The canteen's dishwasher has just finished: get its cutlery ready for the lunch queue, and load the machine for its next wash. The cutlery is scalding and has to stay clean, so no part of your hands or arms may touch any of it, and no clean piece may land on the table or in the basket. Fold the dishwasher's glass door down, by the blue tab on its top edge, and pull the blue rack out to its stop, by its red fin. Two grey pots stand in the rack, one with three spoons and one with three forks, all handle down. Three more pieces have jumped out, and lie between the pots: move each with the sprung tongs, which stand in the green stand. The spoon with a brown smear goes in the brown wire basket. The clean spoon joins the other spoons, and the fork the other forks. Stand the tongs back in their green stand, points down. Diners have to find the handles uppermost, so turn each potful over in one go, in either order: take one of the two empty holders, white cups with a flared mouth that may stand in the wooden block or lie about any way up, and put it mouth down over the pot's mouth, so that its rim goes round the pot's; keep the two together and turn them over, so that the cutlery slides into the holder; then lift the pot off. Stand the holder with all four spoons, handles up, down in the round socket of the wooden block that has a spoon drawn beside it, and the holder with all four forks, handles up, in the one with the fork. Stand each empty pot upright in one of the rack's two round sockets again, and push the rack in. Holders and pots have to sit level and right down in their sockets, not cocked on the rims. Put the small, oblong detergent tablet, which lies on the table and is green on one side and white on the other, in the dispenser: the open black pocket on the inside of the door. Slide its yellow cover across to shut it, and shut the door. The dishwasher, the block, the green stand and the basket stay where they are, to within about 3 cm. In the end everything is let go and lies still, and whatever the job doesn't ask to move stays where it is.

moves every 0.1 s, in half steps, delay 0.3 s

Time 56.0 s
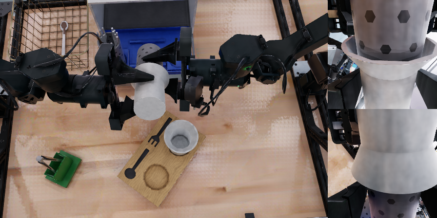C571 R484631321400504507499408539058 L491624304600494492498407538058

R501470492604504505490 L499532510604496507490
R501474486596502504490 L499524516598498506490
R501476484590502506490 L500516520592498504490
R502486482578502505490 L500510518578498503490
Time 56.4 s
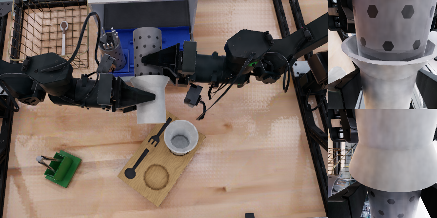C571 R484624321400495507503406465058 L491631304600504492501406465058

R502488482570502504490 L499506516568498502490
R501494484558502503490 L499502514558498503490
R501498486550502500490 L499500514550498502490
R499498488542502502490 L499498512542498502490
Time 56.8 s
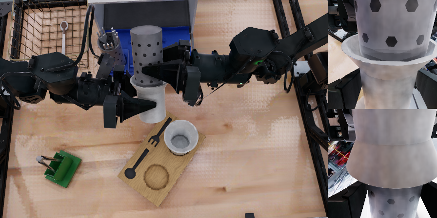C571 R484619318401489501506442419058 L491635307599511496503443418058

R499500488536502501490 L499496512536500501490
R501502494520500500490 L499496506520500500490
R500504498508500499490 L500494502506500499490
L500492500
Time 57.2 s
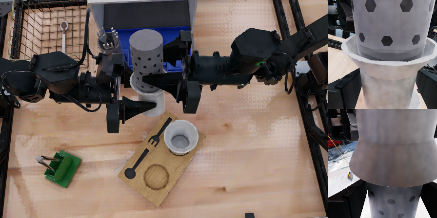C571 R484617315401487498506472404058 L490637310599514501504473404058

L500494500
R500494502 L500494500
R500486504 L500494500
R499466508 L500494500
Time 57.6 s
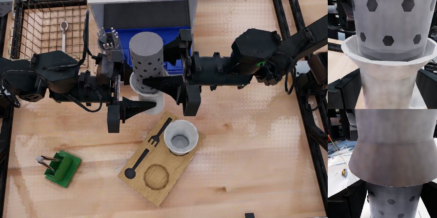C571 R484617315401487496506478403058 L490637311599514501504479402058

R499454510
R501444514
R501436516
R501440514
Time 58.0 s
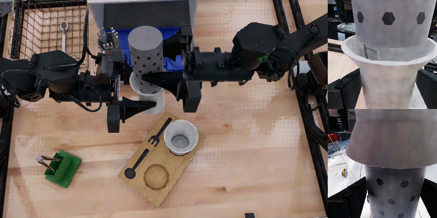C571 R484612316401488497506478403058 L490636311599513501504479402058

R499450512
R499468508
R500482504
R500494502
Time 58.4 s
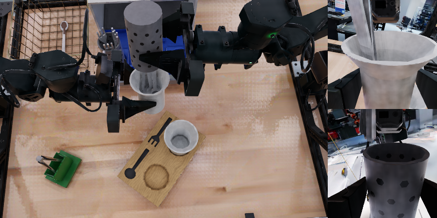C571 R484600319401487497506478403058 L490636311599513501504479402058

hold
hold
hold
hold
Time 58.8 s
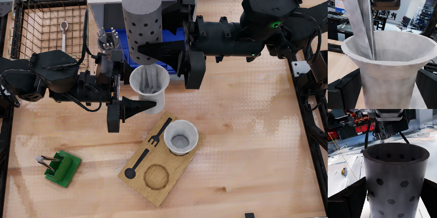C571 R484597319401488497506478403058 L490636311599513501504479402058

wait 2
R503502510490502501490 L499502492500502500490
R504504518480504504490 L497502486500504498490
R513510539455510510490 L495508469500512500490
R517514556439512515490 L492514455500516500490
R520524566426512518490 L490516435498524498490
R522526566422512519490 L486522425498528498490
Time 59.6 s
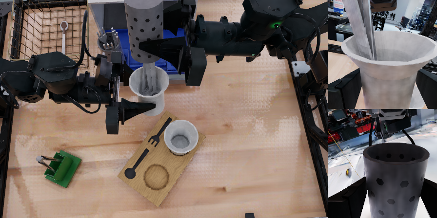C571 R485597322401485500505468405058 L490636309599512499502478402058

R523536560420508519490 L487522421502530498490
R521540556418506519490 L489524419504530498490
R520550546420502519490 L495530419506528499490
R519554540420500519490 L499538422510526499490
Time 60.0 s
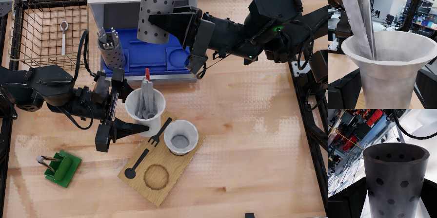C571 R489602335404478519503426433058 L488639296598511483485477404058

R517560534418496519490 L510544429518520498490
R515562531418494519490 L518548435523516494490
R514566525420494519490 L523554448523512492490
R514566523420496519490 L526556458523508492490
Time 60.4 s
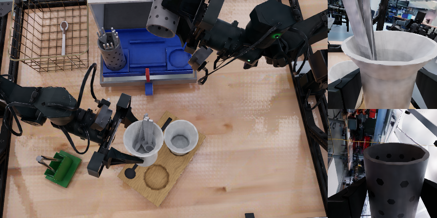C571 R494611344408480534515403482058 L487646280593512465467483407058

R514566521420496519490 L518554475514502497490
R512570521420496519490 L511548489506500499490
R512570519420496519490 L504544498
R515568517420496519490 L502540502
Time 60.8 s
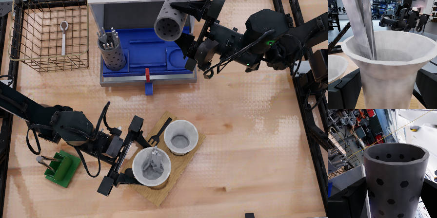C571 R497624349409488541528411537058 L491657270590513459459499409058

R513570515420498519490 L500530500
R511572515418500521490 L500524498
R511578513424502516490 L500518500
R511580511431500512490 L500514500
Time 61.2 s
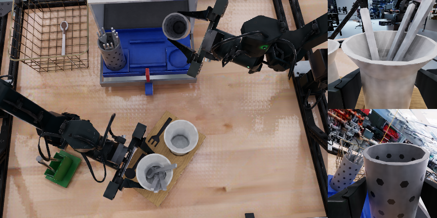C571 R500638353410500544538449578058 L492665269590513460459501409058

R505574506459500507490 L500510502
R502568502486500503490 L500508500
R500546500 L498506500
R502534500
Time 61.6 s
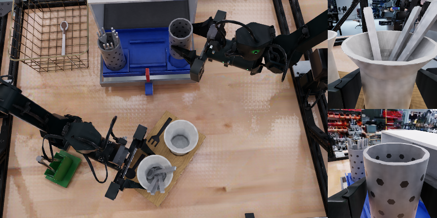C571 R502653355410512542542497591058 L492668269590513460459501409058

R500522500
R500516500
R500508500
R500504502
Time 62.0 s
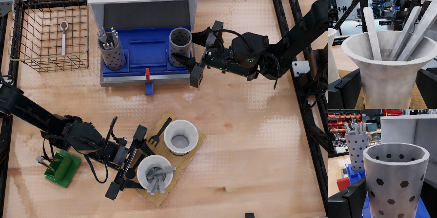C571 R502662355410512542542500591058 L492669269591513460459501409058

hold
hold
hold
R502500498500500500523 L500502500502500500515
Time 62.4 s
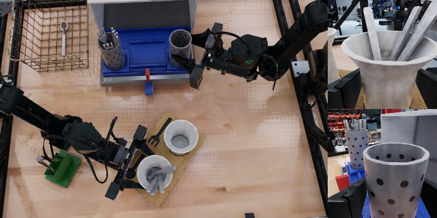C571 R502663355410512542542500591058 L492669269590513460459501409058

R502502500500500498523 L500500500500500500515
R502500500500500500517 L500498500500498500512
hold
R510496497 L485500507
R519494492 L473500512500500498500
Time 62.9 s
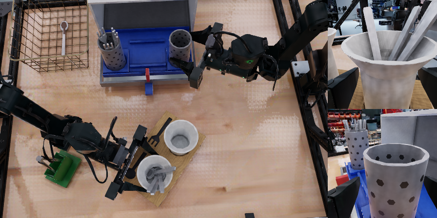C571 R502663355410512542542499591079 L492669269591513460459501409071

R537484485500496498500 L444500525
R552476480500494498500 L423494531
R558474475500492498500 L428492566499480510500
R559472471500490500500 L446492596498458518500
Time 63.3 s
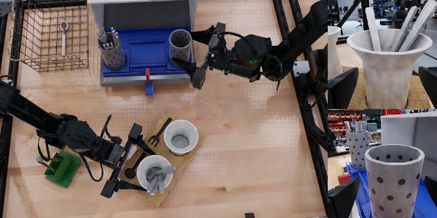C571 R505662354410511542542500591079 L487669271591513461460501408071

R536490437502474500500 L462492617496436520500
R514510407502458500500 L469492622497426516500
R500520390502450498500 L469488622499420512500
R495522391503450494500 L466486619499420508500
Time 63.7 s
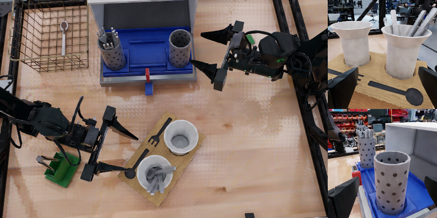C571 R515656348407512535535499594079 L475666286596520478478499403071

R495526391505450492500 L462484615502420504500
R497526391503450492500 L458482615504418502500
R497524393501452494500 L452480610506420497500
R497522397501456494500 L447474608511420493500
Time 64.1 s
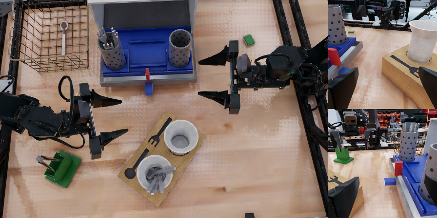C571 R515660327401514503503498600079 L469664310592526530531499405071

R498516411500464496500 L450476592513430491500
R498514428498470496500 L455476576515440489500
R498508452498480498500 L469484552511462491500
R499504470498488500500 L479488532508476495500
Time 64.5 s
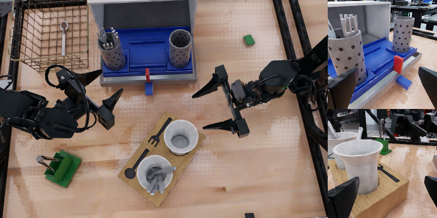C571 R515665304407518468468498595079 L458658334558519579580502441071

R501502486 L491494513504490498500
L497496506
hold
hold
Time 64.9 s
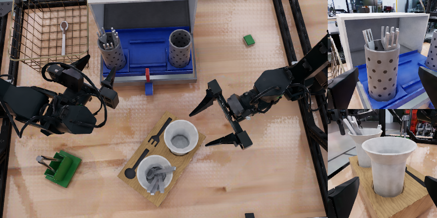C571 R514666297410518460459499591079 L454656341543513589590501457071

hold
hold
R487504493 L505510514500492500500
R471504485 L514516529500486498500
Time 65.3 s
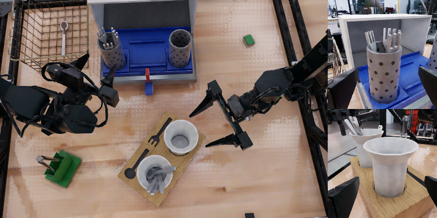C571 R514666297410518459459499591079 L454656341542512590590502457071

R450506476 L522526550500478498500
R438510471 L525532560500474498500
R448508475 L520528552500478500500
R463506483 L513518537500486500500
R483504492 L504508518500494502500
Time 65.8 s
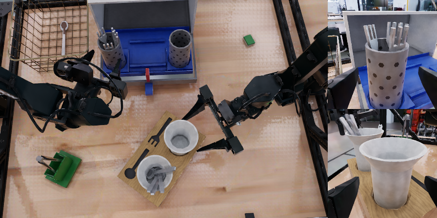C571 R507668293411518459458499591079 L457660349532512594595501468071

R494502499 L501502506
hold
hold
hold
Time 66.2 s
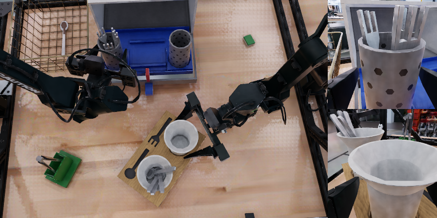C571 R501669290411519459458499591079 L459663355523512597597502477071

hold
R500498500500500500465 L502500498500500498473
R500500500500500500465 L502500498500500498473
R500500500500500500477 L500500500500500500482
R500498500500500500487 L498500500500500500487
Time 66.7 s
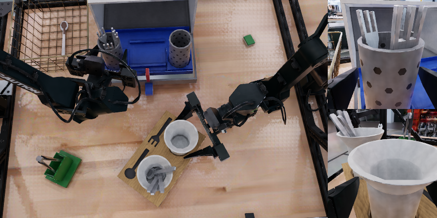C571 R501669290411519459458499591068 L459663355523512597597501476062

R500482500500500500487 L500494500500500500487
R500468500500500500487 L500490502500500500487
R510448505481498490490 L500474500
R519430512462496479490 L498462500
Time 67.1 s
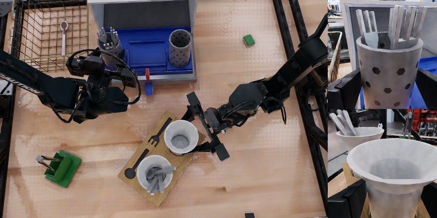C571 R501669290411519459458499591058 L459663355523512596597501476058

R523434512442494469490 L506456495502504500490
R523442510431496466490 L513458491504506500490
R516440501423496467490 L524468476500520500490
R508438497423496467490 L529478464494532501490
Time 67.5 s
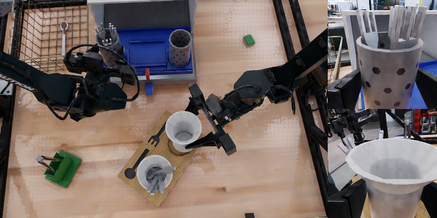C571 R504658292413520455459519589058 L459658355524512596597501476058

R499432492422494469490 L530488454490542501490
R495430490422494469490 L526492454488544501490
R489428491423494467490 L524496452486546501490
R487426493423496467490 L522496452486546503490
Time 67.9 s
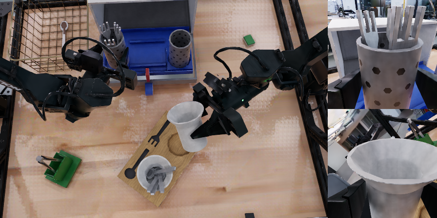C571 R506646292417513445468570564058 L464652349539514591592501460058

R482428494423496467490 L524494450488546503490
R480430496423496467490 L525492448490548501490
R474432504425500467490 L531488446496548502490
R469434511423504467490 L535484445502548502490
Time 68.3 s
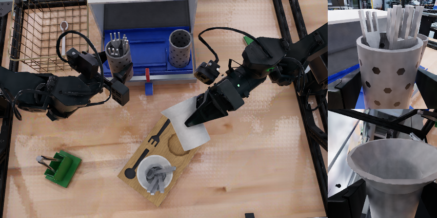C571 R503632290420499440487598516058 L469652340565523573575497434058

R468436519422508469490 L541476447508548499490
R468438525422510471490 L545474450514546497490
R465442535422514473490 L546472454521542494490
R463448539422516475490 L548472456523542494490
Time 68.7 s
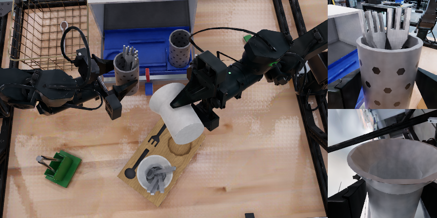C571 R498618291417487447509593463058 L475650329585526547549496413058

R464454545422520477490 L541472461523536492490
R464460547422522477490 L535476469521530492490
R470492544437520481490 L526480474517522493490
R477516538451518484490 L522482482512518495490
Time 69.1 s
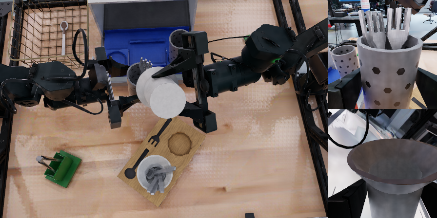C571 R490608298408479467516557419058 L484645320596519522521507403058

R488530523477510492490 L513488485508512495490
R495530512492504497490 L509492493506506497490
R500518504 L505496494
R500506500 L502496498
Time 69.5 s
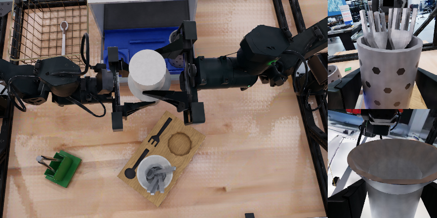C571 R485607306402481489507519402058 L489642315599513509507516402058

hold
hold
hold
hold
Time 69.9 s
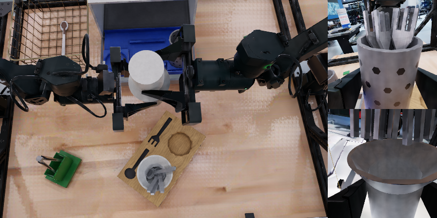C571 R484610308402482490506518402058 L490641315599512507505518402058

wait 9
R500510502
R500522502
R500532504
R499536506
R499542510
R499544514
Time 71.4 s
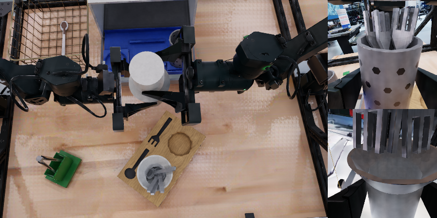C571 R485612308402481491506518402058 L490641314599512507505518402058

R499536512
R499526506
R500514502
R500506500
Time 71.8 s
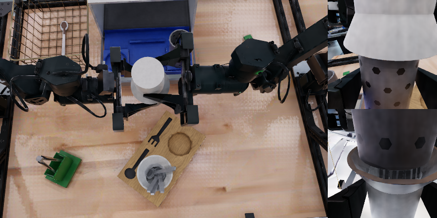C571 R484620310402482491506518402058 L490641314599512507505518402058

hold
hold
R500504496514500499490 L500500502514502501490
R499504494528502500490 L497498508528500502490
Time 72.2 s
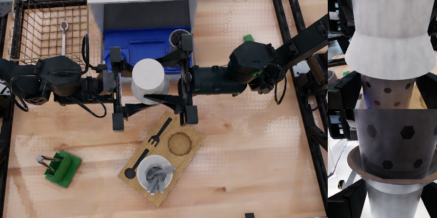C571 R484623311402481491506518402058 L490641314599512507505518402058

R499506490538502501490 L497498512540498501490
R501504488544502504490 L499496516544498502490
R501508484554500503490 L499492516554498503490
R502510482562502503490 L499492516562498505490
R500516482574502504490 L498482518574498504490
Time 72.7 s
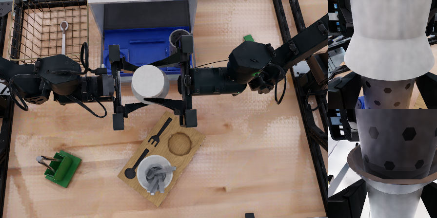C571 R484623309402483487506537407058 L490641316599511509504537407058

R500518482582502505490 L498480520582498505490
R499524484594504506490 L499476516594496506490
R499528488600504507490 L499470512600496507490
R501532492606504507490 L499468508606496507490
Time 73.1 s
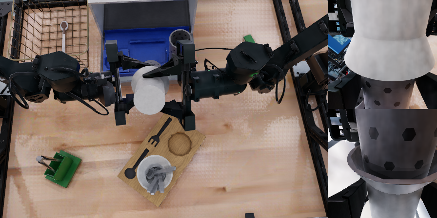C571 R485626305403488480505574433058 L490638319599509513502575434058

R498534498608502505490 L498466504608496507490
R497532506608504507490 L498466496608496507490
R499530508604504507490 L499466490604498507490
R499526514596502506490 L501472486596498506490
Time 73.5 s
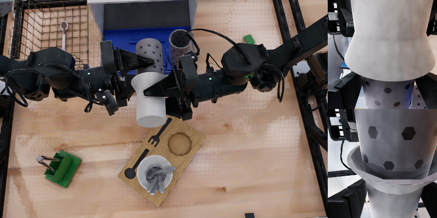C571 R485632303403501476501600498058 L490632321598501517499600498058

R498518518590502506490 L502478482590498506490
R498514520578502505490 L500480482578498505490
R498510518568502504490 L502486482570498504490
R499504516558502505490 L501492484556498503490
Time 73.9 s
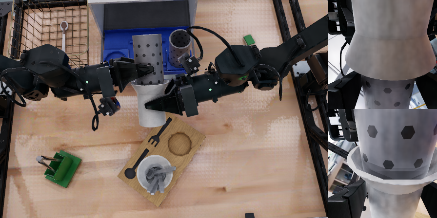C571 R485638305403513481498577564058 L490626319599493515496577564058

R499502514550502504490 L501496484550498504490
R499500512542502504490 L501498486542498504490
R499500510536502503490 L501498488536500503490
R499498506520502502490 L501498494520500502490
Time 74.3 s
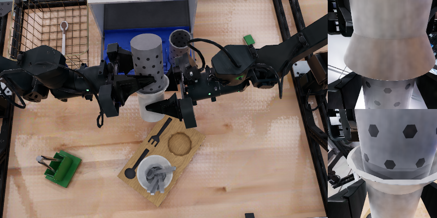C571 R484641309402518488496541591058 L490623316599489511494540591058

R500498502506500501490 L500500498506500501490
hold
hold
L500492500
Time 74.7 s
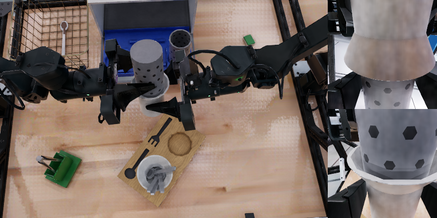C571 R484641310402519492496521598058 L490623314599488508494521598058

L500482502
L499466508
L497452512
L497440514
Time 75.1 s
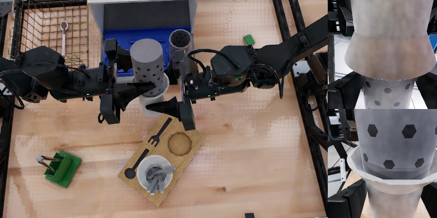C571 R484641310402519492496522598058 L490622314599488508494521598058

L497436516
L497440514
L497448510
L499466508
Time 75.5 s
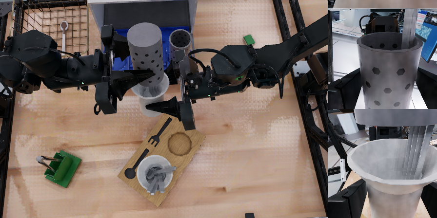C571 R484641310402519492496522598058 L490612317599488509494521598058

L500478504
L500492502
hold
hold
